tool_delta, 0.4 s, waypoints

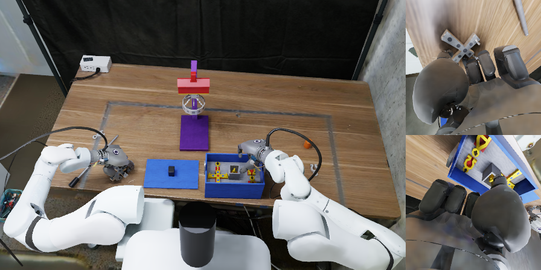R 158 1132 698, -35 94 2, -3 1 -100, 52, tips 6 -129 241, 10 -196 245, 17 -136 140, 37 -141 133, 51 -143 120. L -310 1283 739, 0 100 0, 63 0 78, 30, tips -37 143 237, -36 182 239, -8 145 143, 13 145 141, 30 153 122. Camera 1292, 1 81 59, 100 -1 0

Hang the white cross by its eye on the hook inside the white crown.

R500500500500500500502t500500500i500500500m500500500 L500500502500500500487t503505498i502493498r500500500
